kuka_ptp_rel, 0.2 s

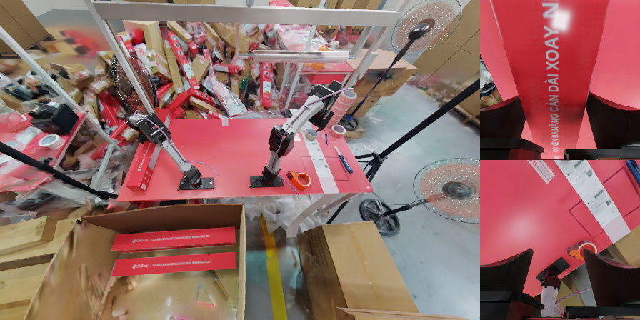R joints -52 85 111 -86 -6 -9, 181 -432 325, 38 -33 -86, -65 -76 0, 87. L joints 49 126 101 -54 13 50, 303 550 52, 31 0 -95, -3 -100 -1, 87. Camera -415 1 902, 55 -6 -83, -5 -100 3

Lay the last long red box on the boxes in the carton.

L: PTP_REL {A1 0.03, A2 0.08, A3 0.12, A4 -0.15, A5 0.12, A6 0.07}
L: GRIP(87.0)
